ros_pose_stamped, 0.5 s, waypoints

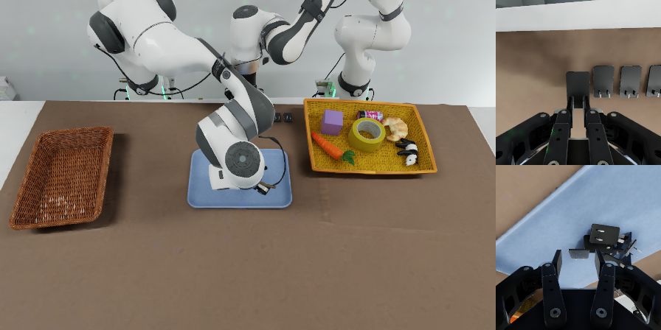R 506 -15 54, -43 7 -90, -55 -81 20, 47. L 208 -25 50, 11 0 -99, 4 100 1, 15. Camera 1033 -45 868, -58 3 -81, 2 100 2
right_pose: {position: {x: 0.5062, y: -0.0145, z: 0.0538}, orientation: {x: 0.926, y: -0.306, z: -0.219, w: 0.034}}
right_gripper: {position: 0.0474}
left_pose: {position: {x: 0.2078, y: -0.0247, z: 0.0496}, orientation: {x: 0.020, y: 0.998, z: 0.002, w: 0.053}}
left_gripper: {position: 0.0149}

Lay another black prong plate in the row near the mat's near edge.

right_pose: {position: {x: 0.4984, y: -0.0163, z: 0.0408}, orientation: {x: 0.926, y: -0.308, z: -0.214, w: 0.033}}
right_gripper: {position: 0.0475}
left_pose: {position: {x: 0.2066, y: -0.0266, z: 0.0288}, orientation: {x: 0.013, y: 0.999, z: -0.002, w: 0.050}}
left_gripper: {position: 0.0001}
